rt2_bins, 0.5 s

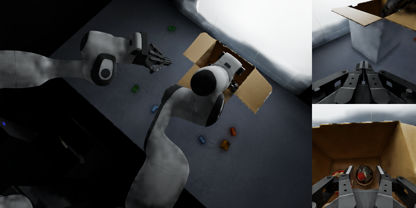R 895 -13 125, 60 -5 -80, -7 -100 0, 43. L 798 202 115, 60 -61 -52, -71 -70 0, 1. Camera 420 -74 998, 23 21 -95, 66 -75 0

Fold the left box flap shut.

0 126 128 169 127 120 147 137 128 128 128 128 128 128 255
